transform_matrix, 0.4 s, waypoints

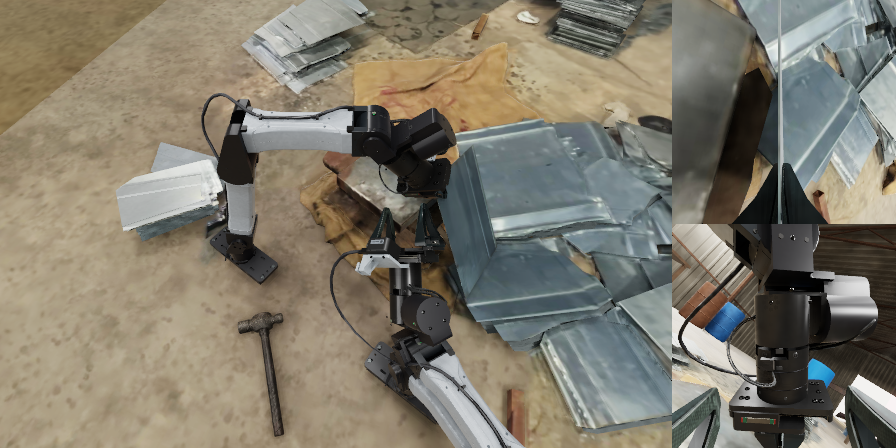R 148 -95 348, 69 54 48, 18 -77 61, 76. L 289 -111 283, 49 -46 -74, 12 -81 57, 2. Camera -238 -241 886, 45 35 -82, 62 -79 0
right matrix: -0.704 0.183 0.686 0.148 0.330 -0.771 0.544 -0.095 0.629 0.610 0.483 0.348; gripper: 0.076
left matrix: 0.865 0.117 0.489 0.289 0.367 -0.811 -0.456 -0.111 0.343 0.574 -0.744 0.283; gripper: 0.002

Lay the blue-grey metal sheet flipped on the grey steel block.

right matrix: -0.704 0.181 0.687 0.148 0.329 -0.773 0.542 -0.095 0.629 0.608 0.485 0.349
left matrix: 0.855 0.071 0.515 0.295 0.385 -0.751 -0.536 -0.128 0.349 0.656 -0.669 0.346; gripper: 0.000
